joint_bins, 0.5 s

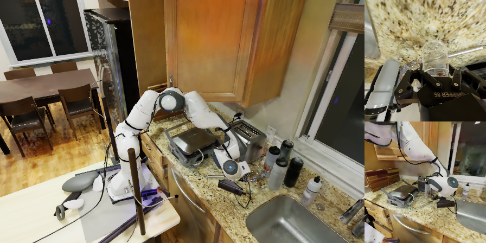R joints -12 34 -29 -117 83 130 -131, 535 -310 81, 53 30 -79, -49 87 1, 74. Camera -223 -925 1085, 44 72 -54, 85 -52 0

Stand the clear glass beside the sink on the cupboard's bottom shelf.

150 69 115 93 96 146 163 101
